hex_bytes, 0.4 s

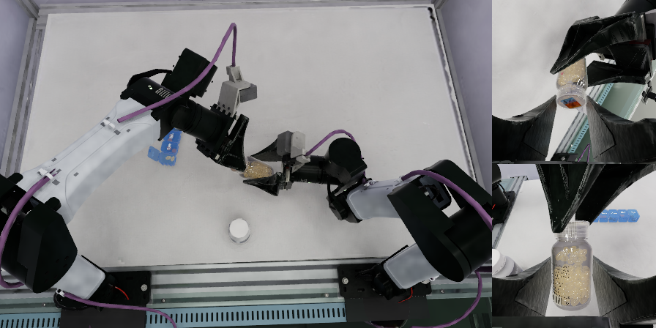R 11 701 206, -99 4 10, 10 4 99, 48. L -16 662 215, 70 70 -10, 52 -61 -59, 40. Camera 795, 0 95 30, 100 0 0

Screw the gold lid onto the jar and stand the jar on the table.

8058028007FC7FE808A827F982A7F68247FDDA4AF9
